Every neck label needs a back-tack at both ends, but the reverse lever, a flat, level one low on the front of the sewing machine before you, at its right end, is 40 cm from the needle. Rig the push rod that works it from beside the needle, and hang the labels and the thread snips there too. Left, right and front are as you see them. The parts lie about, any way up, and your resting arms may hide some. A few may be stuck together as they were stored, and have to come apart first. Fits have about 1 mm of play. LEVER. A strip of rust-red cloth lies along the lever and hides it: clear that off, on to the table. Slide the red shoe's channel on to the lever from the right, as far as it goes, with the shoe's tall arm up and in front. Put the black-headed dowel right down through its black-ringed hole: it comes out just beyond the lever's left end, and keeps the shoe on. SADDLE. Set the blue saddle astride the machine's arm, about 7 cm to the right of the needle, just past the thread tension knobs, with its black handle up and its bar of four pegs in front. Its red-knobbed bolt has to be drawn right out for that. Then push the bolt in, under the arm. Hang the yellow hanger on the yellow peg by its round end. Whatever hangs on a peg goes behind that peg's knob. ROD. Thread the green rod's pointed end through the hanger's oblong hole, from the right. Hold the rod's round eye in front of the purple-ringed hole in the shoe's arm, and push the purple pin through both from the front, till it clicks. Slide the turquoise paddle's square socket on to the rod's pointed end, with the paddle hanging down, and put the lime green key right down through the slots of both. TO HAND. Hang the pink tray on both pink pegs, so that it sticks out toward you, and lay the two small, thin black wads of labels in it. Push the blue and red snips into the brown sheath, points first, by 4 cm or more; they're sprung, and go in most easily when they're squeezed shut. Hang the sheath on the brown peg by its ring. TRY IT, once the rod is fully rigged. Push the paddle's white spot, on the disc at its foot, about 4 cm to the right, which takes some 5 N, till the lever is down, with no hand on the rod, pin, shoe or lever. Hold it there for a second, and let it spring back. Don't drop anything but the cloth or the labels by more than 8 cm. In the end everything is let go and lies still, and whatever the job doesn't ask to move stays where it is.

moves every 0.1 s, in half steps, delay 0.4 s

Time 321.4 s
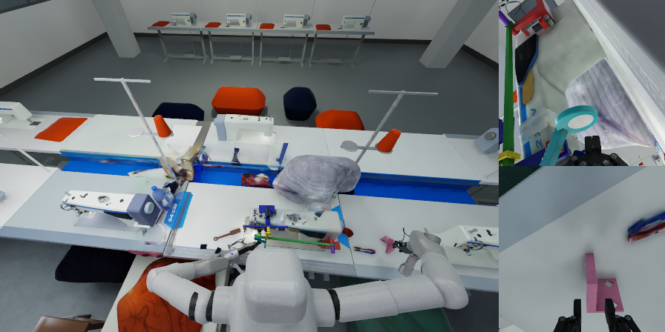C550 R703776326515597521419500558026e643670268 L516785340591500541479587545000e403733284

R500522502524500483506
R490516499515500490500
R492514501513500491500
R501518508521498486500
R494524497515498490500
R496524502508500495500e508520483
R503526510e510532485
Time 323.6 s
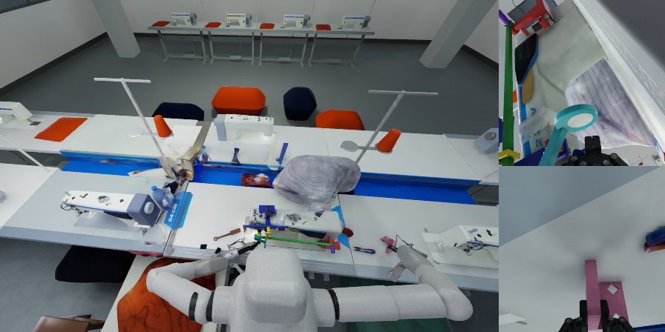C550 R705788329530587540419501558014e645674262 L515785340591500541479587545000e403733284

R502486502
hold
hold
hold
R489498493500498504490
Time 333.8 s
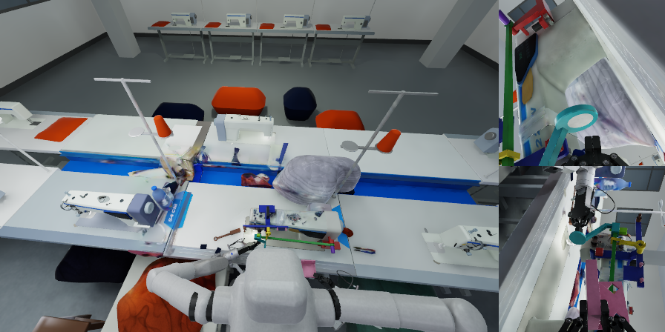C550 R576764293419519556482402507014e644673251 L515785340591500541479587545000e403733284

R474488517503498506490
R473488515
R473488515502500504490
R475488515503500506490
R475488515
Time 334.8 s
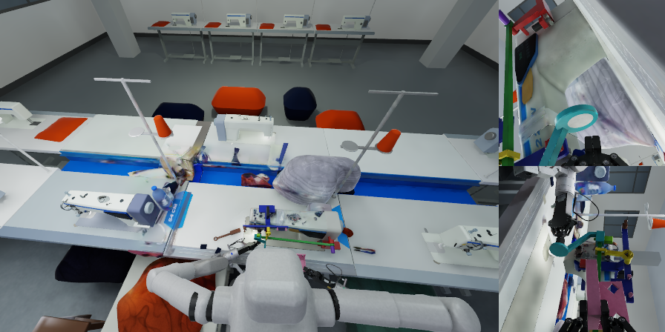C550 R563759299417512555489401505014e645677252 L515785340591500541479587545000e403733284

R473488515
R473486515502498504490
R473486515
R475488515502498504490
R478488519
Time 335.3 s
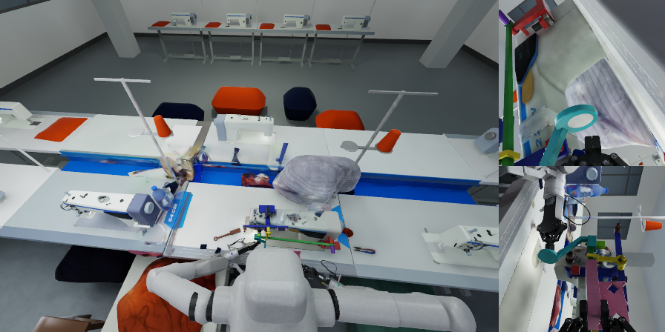C550 R557756302416509554492400504014e646680253 L515785340591500541479587545000e403733284

R480488522502500504490
R480488522
R480488522502498504490
R482488522
R482490522502498504490
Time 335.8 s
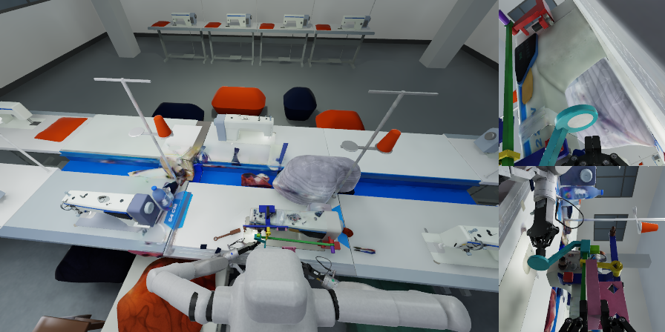C550 R552754307416506554495400502014e646683254 L515785340591500541479587545000e403733284

R484490520
R488492515
R492492515
R494494517
R494494517
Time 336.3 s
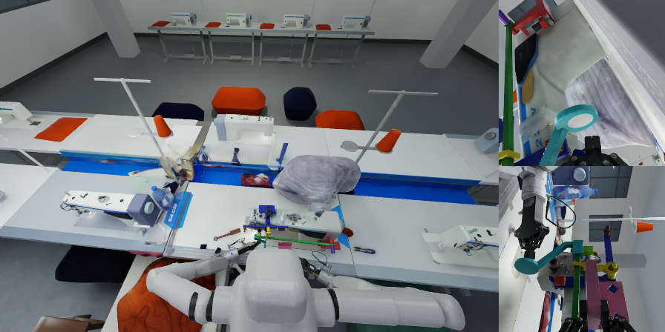C550 R548752312415503553497400502014e647686255 L515785340591500541479587545000e403733284

R496496517
R498496514502500502490
R497496512
R497498512
R497498512
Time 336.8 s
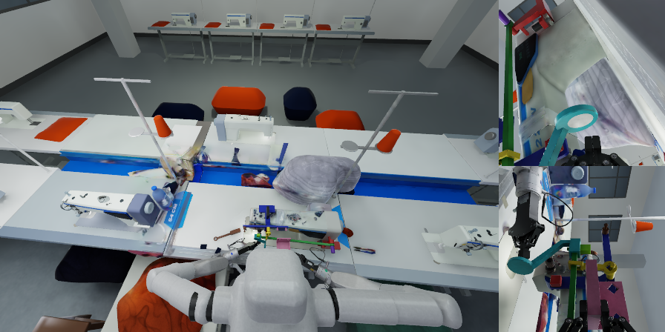C550 R546750315415503553498400501014e647688256 L515785340591500541479587545000e403733284

R499498510
R499498508
R499500508
R499500508
R499500508
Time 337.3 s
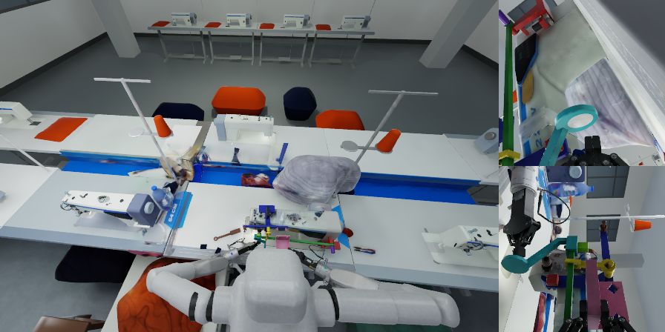C550 R546750318415502553498400501014e647689257 L515785340591500541479587545000e403733284

R499498508
R499498508
R499498508
R499500508
R499500508
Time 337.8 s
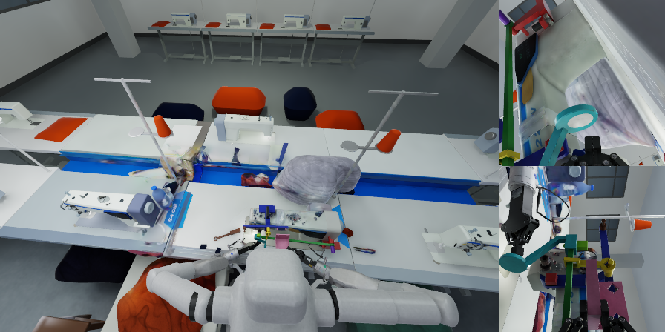C550 R545749319415502553498400501014e647689257 L515785340591500541479587545000e403733284

R499500508
R499498508
R499498508
R498500504
hold
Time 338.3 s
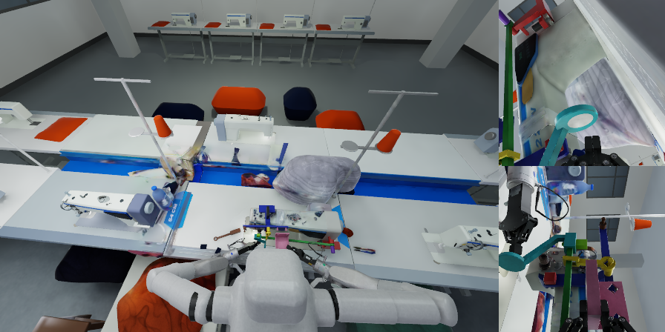C550 R545749321415502553498400501014e647690257 L515785340591500541479587545000e403733284

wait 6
R500500504500498502490
R501500506
R501498506
R499498506
R499498506
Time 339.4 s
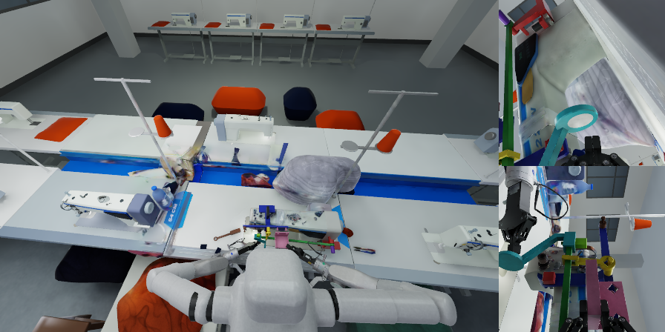C550 R545749322415502553498400501014e647690258 L515785340591500541479587545000e403733284

R500498504
R500500504
R501500506
R499500506
R499498506
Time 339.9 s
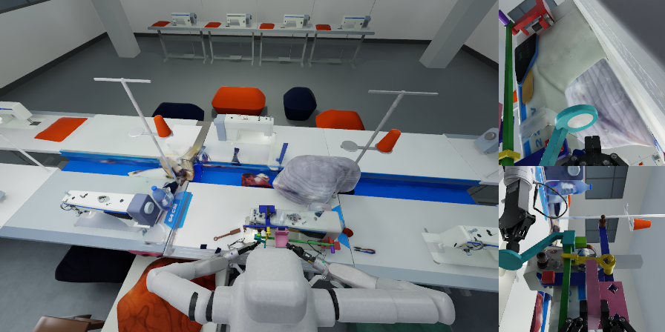C550 R545749323415501552499400500014e647691258 L515785340591500541479587545000e403733284

R501498506
hold
R500500504
R498500504
R499500506
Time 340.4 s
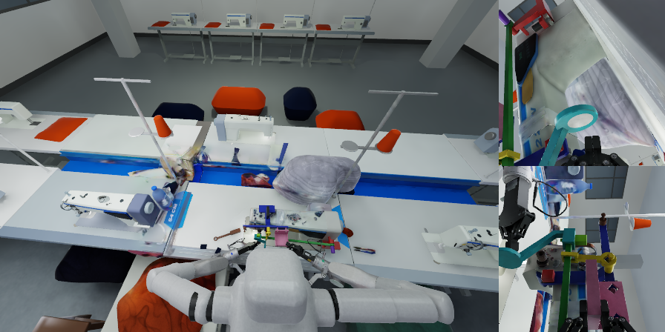C550 R545749325415501552499400500014e647692259 L515785340591500541479587545000e403733284

R499498506
R501498508
R500498504
R500500504
R498500504
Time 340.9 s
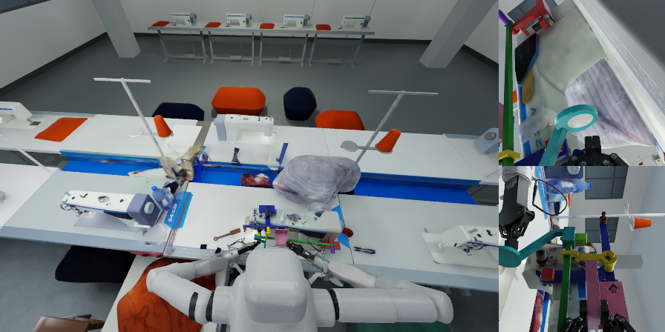C550 R545749326415501552499400500014e647692259 L515785340591500541479587545000e403733284

R499500506
R501498506
R501498506
R500498504
hold
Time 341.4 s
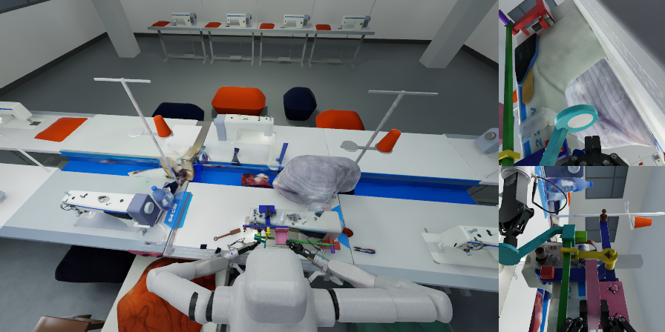C550 R545749327415501552499400500014e647693259 L515785340591500541479587545000e403733284

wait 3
R500504500 L491500495500500500527
R500506500 L483500492500500500527
R500504500500500500514 L477500488500500500534
R500502498500500500512 L477502488500500500519
R509502491500500500509 L483502490500500500510
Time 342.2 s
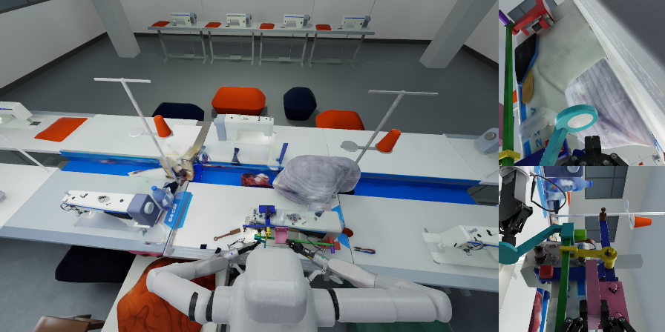C550 R545749328415501552499400500014e647693259 L515785340591500541479587545006e403733284

R521502486 L491502493
R527504485 L493500495
R525504485 L493500495
R521504486 L493502495
R521504488 L495502494
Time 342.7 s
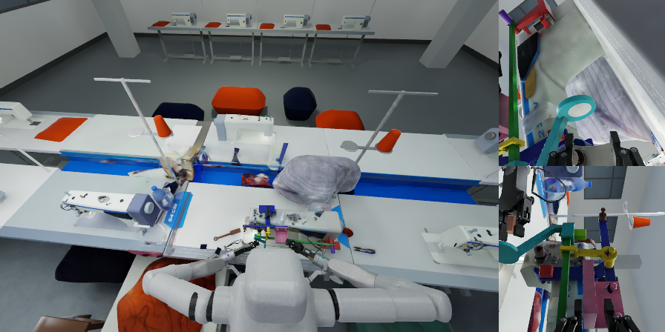C550 R547749327414500552500400500025e647692259 L510785338591500541479587545040e401731282

R519504488 L496500496
R513504491 L498500496
R508496495
R506490495
R504486496
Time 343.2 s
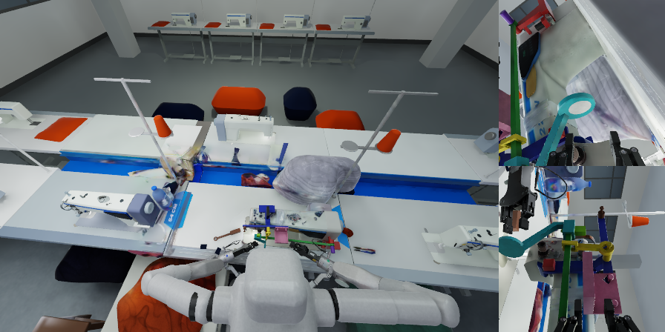C550 R551749324415500552499400500025e647689256 L509785338591500541479587546040e400730281

R502486498
R502488500
R502488498
R502488498
R502490498
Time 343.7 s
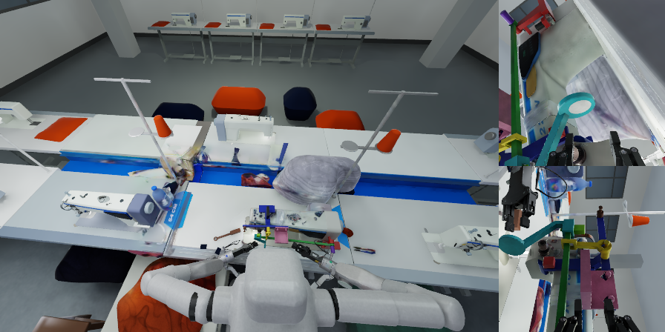C550 R553748323415501552499400501025e647686255 L508785337591500541479587545040e400730281

R502490500
R500490500
R500492500
R502492498
R502492498
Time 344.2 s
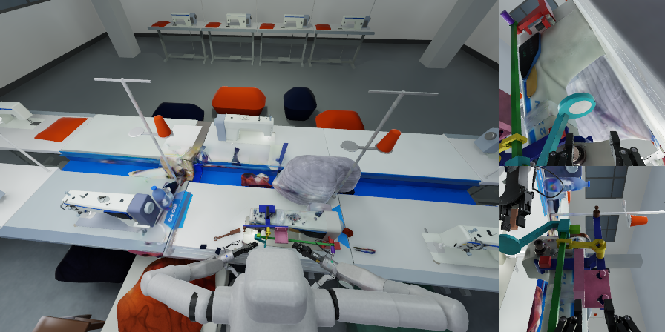C550 R554746323415501552499400501025e646684253 L509785337591500541479587545040e400730281

R500492498
R500492500
R502490500
R502492498
R500492498
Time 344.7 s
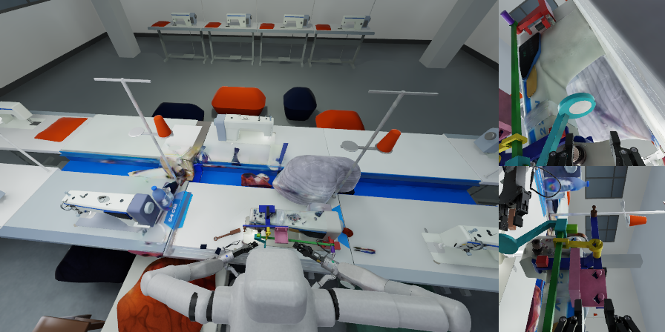C550 R554744322415501552499400501025e646682252 L509785337591500541479587545040e400730281

R500492498
R500494500
hold
hold
hold
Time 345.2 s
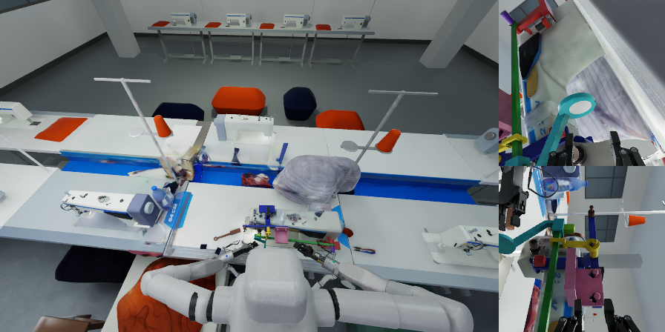C550 R554743322415501552499400501025e646680251 L509785337591500541479587545040e400730281

hold
R515524490495500489500e497484494
R559590465479502458500e486446483
R619654429462504426500e472404479
R669668393452500409500e457380491
R680634380452496415500e451384507
R635576409465496441500e461420514
R562528457483498476500e481464510
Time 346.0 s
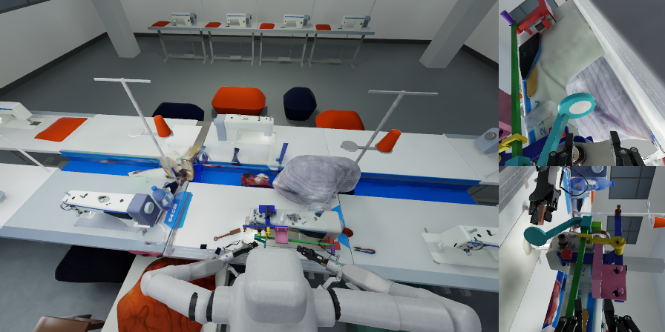C550 R562755318417524551478403510025e644674250 L509785337591500541479587545040e400730281

R515506488495500494500
R504502498
hold
hold
R508504501500502496500e500500502
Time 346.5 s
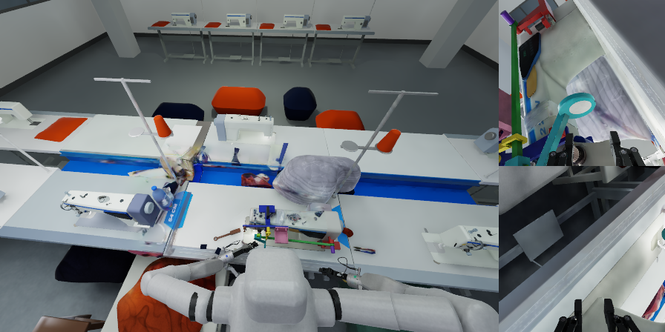C550 R592778298441573536435431532025e636654250 L509785337591500541479587545040e400730281

R525514511497504492500e503502506
R549526523496506486500e505506513
R574536534494510479500e508508519
R596542546493516473500e509510525
R613542556491518469500e511514529
R625542561490522467500e512518533
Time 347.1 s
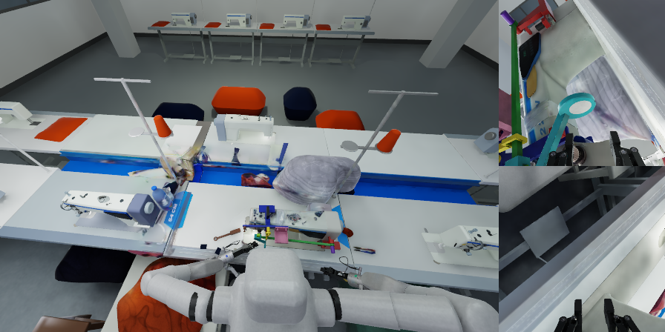C550 R597780301447576536432436535025e637655251 L509785337591500541479587545040e400730281

R632536566490526467500e512522535
R634530568489532469500e514526535
R632520568489536471500e514530533
R625514561487540475500e513532531
R616508552488544481500e513534529
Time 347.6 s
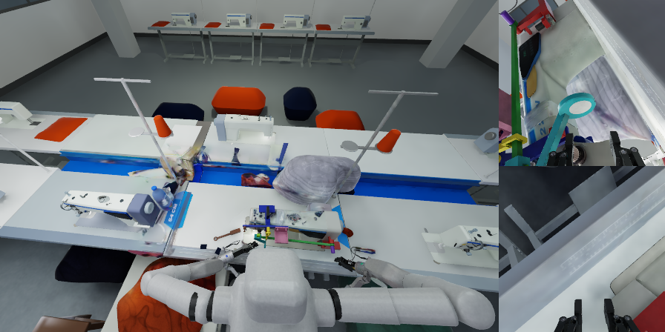C550 R624789314475589537426458552025e639658257 L509785337591500541479587545040e400730281

R603504541487546487500e513536525
R588502529485548492500e512538521
R572498518486548498500e510538517
R557498506486548504500e509536513
R542498497487546509500e509534509
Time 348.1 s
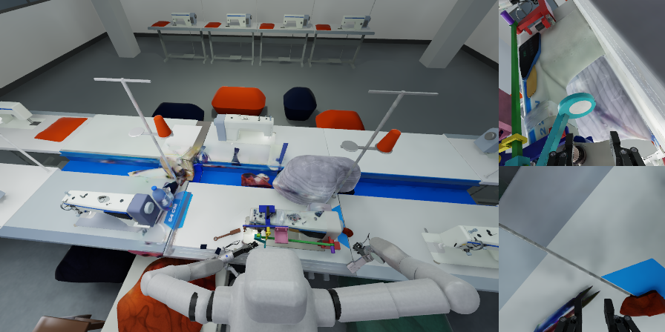C550 R660792331511596527448482584025e642666265 L509785337591500541479587545040e400730281

R527496493487544513500e509532505
R517496488490540515500e506530503
R509494487492534517500e506526499
R505494487492528515500e504522500
R501494492493522513500e504518500
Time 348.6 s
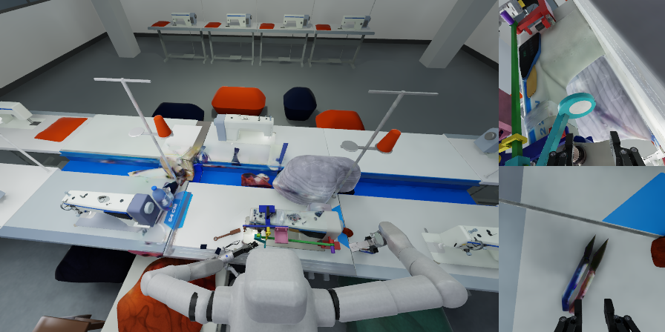C550 R673790333513599508489494599025e644675269 L509785337591500541479587545040e400730281

R501496490495518511500e502514498
R503500492499510506500e502508496
R504502496e502504498
hold
hold
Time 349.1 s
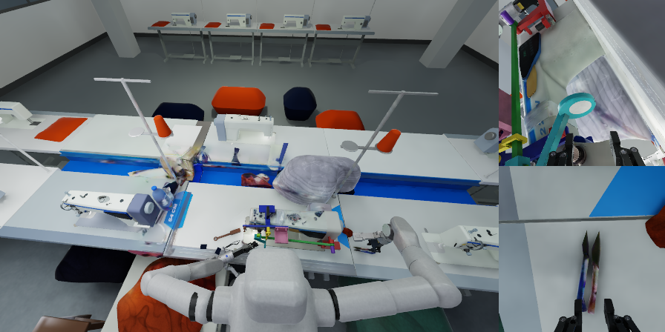C550 R673788331501600500513500599025e645679269 L509785337591500541479587545040e400730281

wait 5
L496500500e498498496
L484502502502498504500e493494489
L466504506507498509500e488488479
L449506508511498513500e483482470
L432508507514498517500e478476462
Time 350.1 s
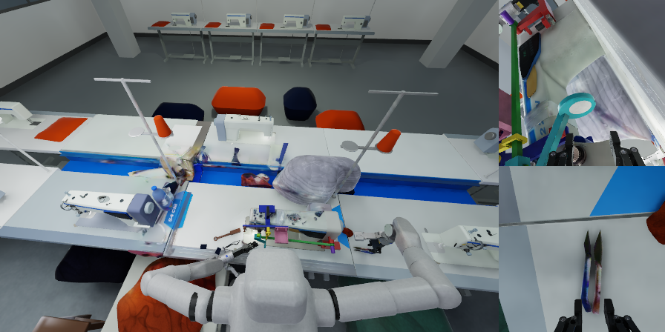C550 R673788330500600500515500599025e646680269 L508785337591500541479587545040e399729280

L416512503517498522500e475466456
L403514500517500528500e473456455
L393516496518504534500e473446455
L386516492518508540500e475438458
L380518489519512546500e478430464
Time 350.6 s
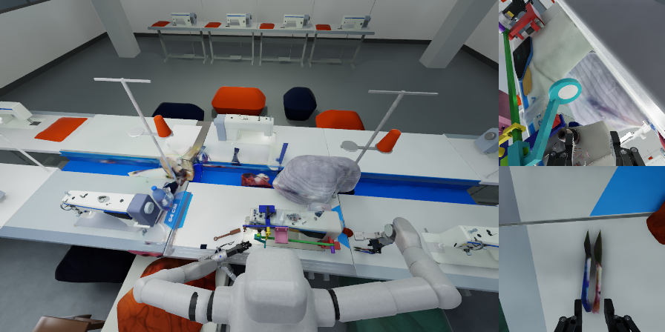C550 R673788330500600500515500599025e646680269 L497787337591506542470579554040e396725274

L378516485518518550500e483422474
L378512485516524555500e486416483
L380508487516528557500e493414495
L385500494514532557500e498416504
L393494500512534557500e504418518
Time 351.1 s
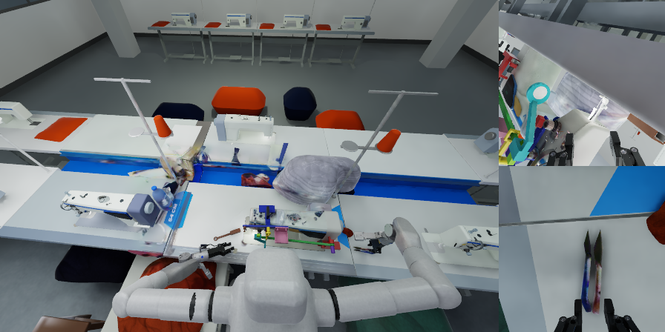C550 R673788330500600500515500599025e646680269 L467791334587534535451550571040e390708264

L401492501510540557500e510416533
L420494503506542552500e515428543
L435492511505540546500e517440544
L448488520505538542500e519450546
L462488522504536536500e519458544
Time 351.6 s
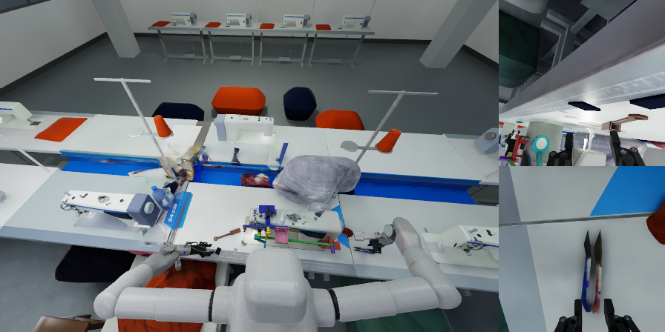C550 R673788330500600500515500599025e646680269 L441792332570568520457518589040e389690265

L477490525505532530500e518468540
L484492522505526524500e516478534
L492494517502520516500e513484527
L497496512501512508500e508492517
L499498506e503498506
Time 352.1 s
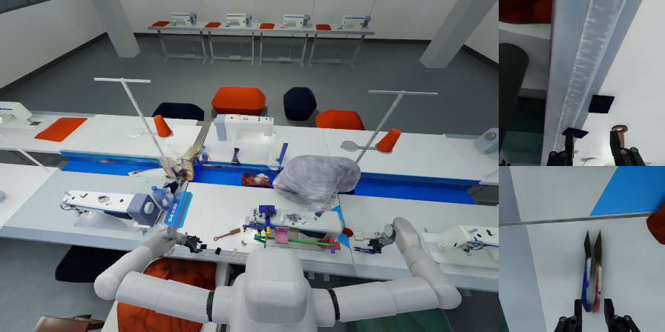C550 R673788330500600500515500599025e646680269 L426790335543590503487503599040e393676275

hold
hold
hold
hold
L504510504
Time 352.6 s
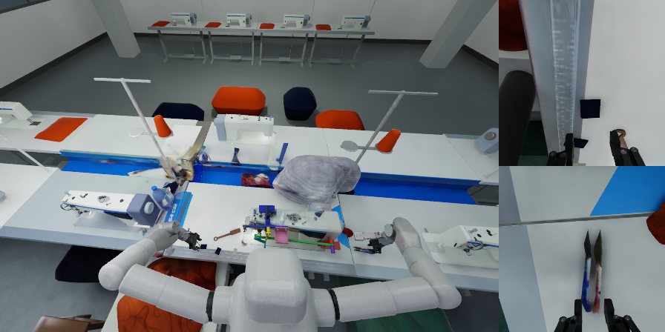C550 R673788330500600500515500599025e646680269 L425789338534594500500501600040e396673280

L510522503
L512528499
L510528499
L506518499
L506520499
L508524501
L506524497
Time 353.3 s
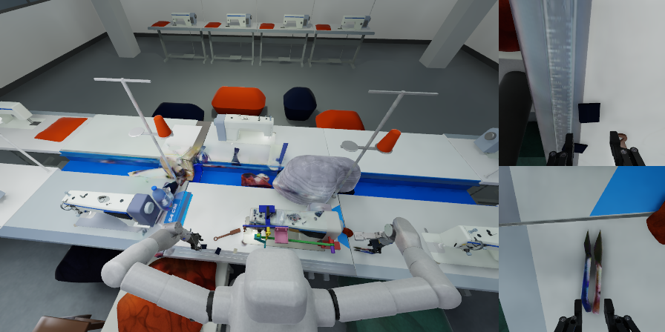C550 R673788330500600500515500599025e646680269 L427792338534594500500500600040e396675282

L506526497
L508528499
L506522499
L504514500
L502510500
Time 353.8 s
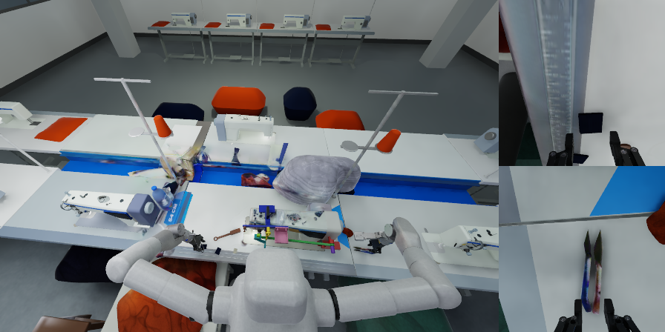C550 R673788330500600500515500599025e646680269 L428798338534594500500500600040e396677286

L500506500500500500467e496510496
L500502502500500500467e495508494
L500502502500498500479
L498502500500498500483
L498502500500500500483
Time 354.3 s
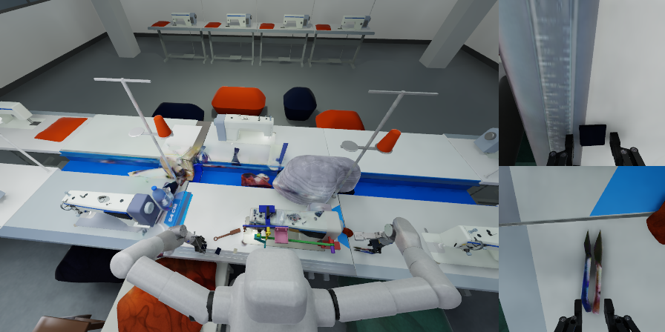C550 R673788330500600500515500599025e646680269 L429802338534594500500500600034e397679289

L500502500500500500483
L500480500
L500458500
L500446504
L500442504
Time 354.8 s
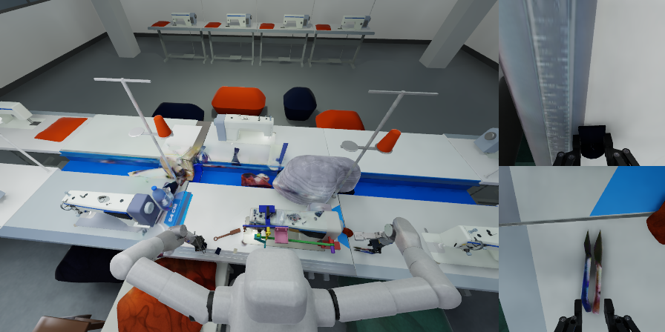C550 R673788330500600500515500599025e646680269 L429802338534594500500500600025e396680287

L500432504
L501422506
L501450508
L501484506
hold
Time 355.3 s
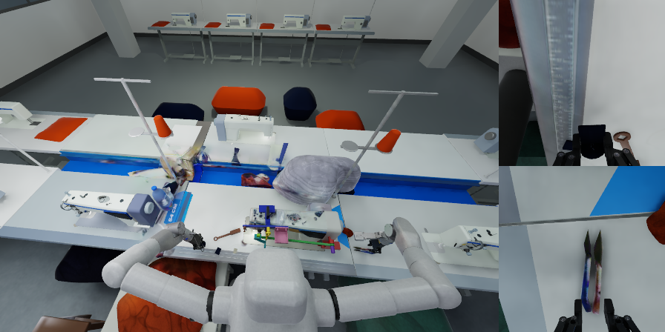C550 R673788330500600500515500599025e646680269 L429791337534594499500501600025e395676281

hold
hold
hold
L500498502e500500498
L500494504502496498490e497502490
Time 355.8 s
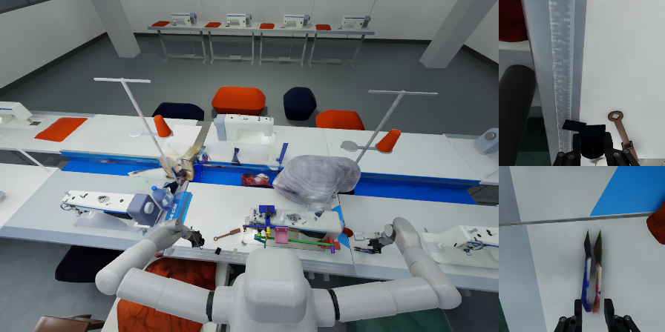C550 R673788330500600500515500599025e646680269 L429783338534594500500500600025e395673277

L501488510505492493490e492508481
L504484514509490489490e489514471
L508480519511488487490e486522465
L515476525512488483490e484530462
L523472528514488478490e484538462
L534468533515488474490e484548462
L547464539517490472490e486556467
L561458544519494470490e489564477
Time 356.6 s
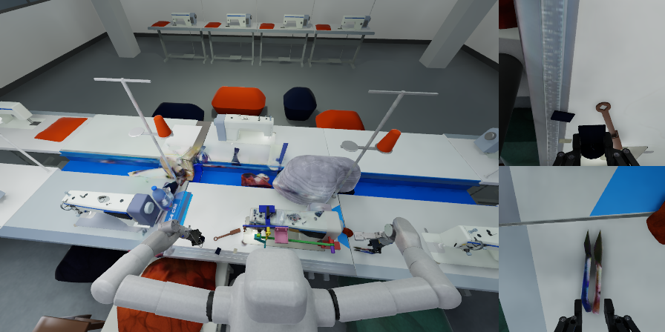C550 R673788330500600500515500599025e646680269 L431779342542590510491494599025e392678270

L576452548518498466490e493570487
L590444551520502464490e496572500
L598436550520506466490e500572514
L610426548521512468490e505568528
L621416543521516468490e509562543
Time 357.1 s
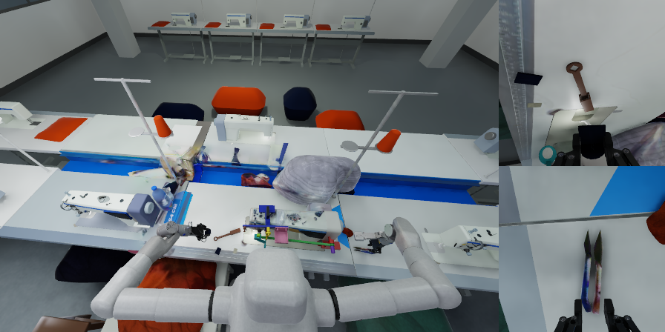C550 R673788330500600500515500599025e646680269 L444770351562574525480484597025e389691264

L627408536521520470490e514552555
L628404528521524474490e519542564
L625402517522526478490e522530570
L619402505520528484490e524518572
L614408496519528488490e526506572
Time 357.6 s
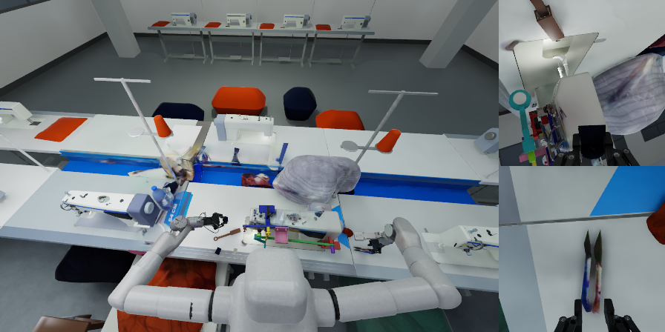C550 R673788330500600500515500599025e646680269 L469754361581551528483474595025e390706269

L605416487517528490490e526496570
L592426480517526494490e525488564
L578436477516522496490e524482554
L566446477514520498490e521480546
L552460480510516501490e518482538
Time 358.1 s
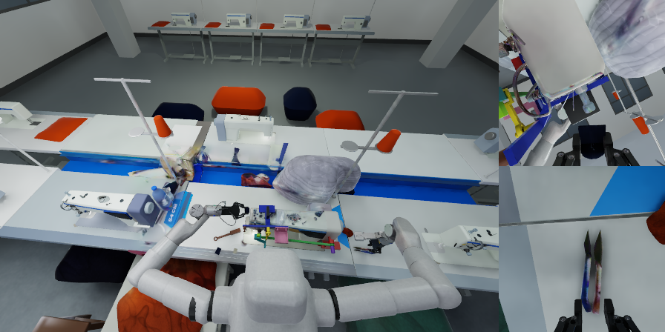C550 R673788330500600500515500599025e646680269 L502729363594532513501459591025e396712287

L536472484508512501490e515486527
L521484490504506502490e508490515
L508494495e503496506
hold
hold
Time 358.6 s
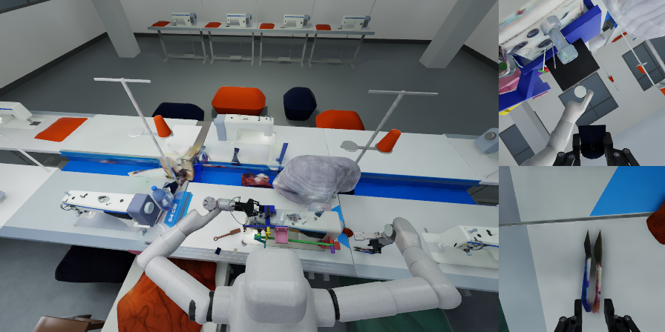C550 R673788330500600500515500599025e646680269 L517717358595530501515450585025e401708298

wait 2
L511500495502506500490e507498509
L538500478504516504490e522490532
L571504454509530511490e540476556
L595510431516542518490e563454578
L602522417523550528490e582430586
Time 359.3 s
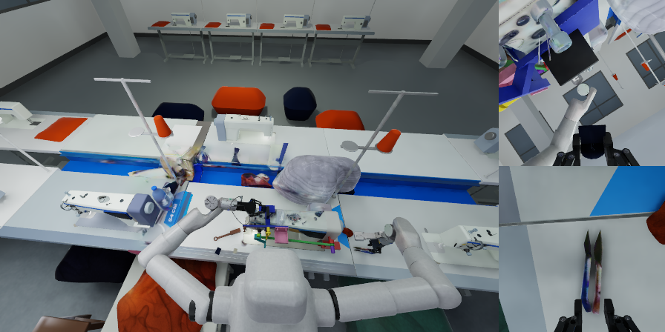C550 R673788330500600500515500599025e646680269 L519717357595530499517449584025e404706302

L591540412528554539490e597406582
L570558420533554549490e610388566
L538570440536548554490e613378544
L508572465538540554490e607380521
L487564491536532550490e595394502
